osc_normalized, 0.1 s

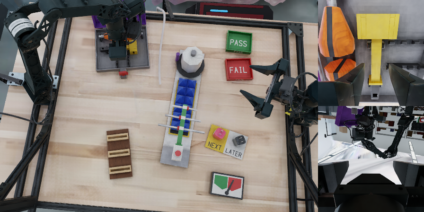R 56 -224 193, 32 95 3, -94 32 -8, 80. L 215 212 47, -1 4 -100, -99 -17 0, 33. Camera -258 27 964, 26 2 -97, 8 -100 0

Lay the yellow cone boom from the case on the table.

[0.000, 0.000, 0.000, 0.000, 0.000, 0.000, -1.00, -0.003, 0.006, 0.000, 0.000, 0.001, -0.005, 0.20]
